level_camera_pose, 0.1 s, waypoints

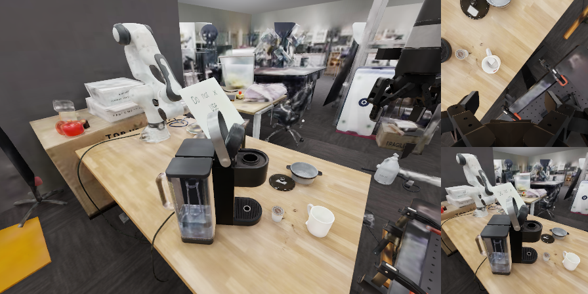R 431 173 415, -1 100 -2, 100 1 -7, 85. Camera 594, -2 50 86, 100 3 0
R608543354499600498600501493085

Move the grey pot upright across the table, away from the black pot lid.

R608546356
